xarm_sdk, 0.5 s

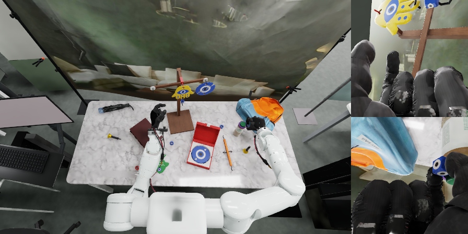R 553 -480 162, 14 40 -91, -96 27 -3, 14, tips -17 -153 178, -14 -166 171, -14 -128 91, -2 -131 77, 6 -133 70. L 536 79 405, 13 -62 77, 98 18 -3, 24, tips -32 148 194, -15 168 191, -29 126 96, -17 127 82, -2 122 75. Camera -26 -5 1291, 49 2 -87, 1 -100 -1
right.set_servo_cartesian([553.1, -479.7, 162.1, -178.0, 24.8, -104.6])
right.set_gripper_position(127)
right.move_thumb(-17.1, -153.1, 178.4)
right.move_index(-14.3, -165.6, 171.2)
right.move_middle(-13.6, -127.5, 90.8)
right.move_ring(-2.1, -131.0, 76.9)
right.move_little(6.1, -132.6, 70.4)
left.set_servo_cartesian([535.6, 78.7, 405.2, -2.1, 39.2, -80.9])
left.set_gripper_position(207)
left.move_thumb(-32.2, 148.2, 194.2)
left.move_index(-14.7, 167.6, 190.6)
left.move_middle(-28.9, 126.1, 96.3)
left.move_ring(-17.1, 126.8, 81.6)
left.move_little(-2.1, 122.1, 74.7)

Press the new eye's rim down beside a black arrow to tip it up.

right.set_servo_cartesian([553.1, -480.7, 166.7, -178.0, 24.9, -104.6])
right.set_gripper_position(241)
right.move_thumb(-22.4, -148.3, 180.8)
right.move_index(-17.2, -171.4, 174.5)
left.set_servo_cartesian([515.0, 59.0, 362.5, 8.3, 52.9, -81.0])
left.set_gripper_position(524)
left.move_thumb(-51.1, 129.3, 198.4)
left.move_index(-32.5, 191.8, 199.8)
